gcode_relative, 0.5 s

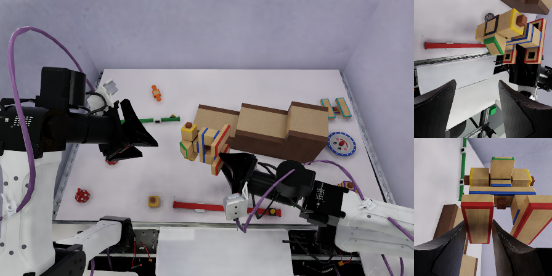R 159 6 253, 36 92 -17, 38 2 92, 31. L 162 189 338, 40 -55 -74, 11 -77 63, 55. Camera -110 32 836, 51 2 -86, 1 -100 -2

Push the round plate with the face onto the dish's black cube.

T1 G91 G1 X0.4 Y0.3 Z-0.5 A-0.2 B0.1 C0.1 S0.0
T2 G91 G1 X-0.1 Y0.0 Z-0.2 A0.0 B-0.1 C-0.1 S55.0
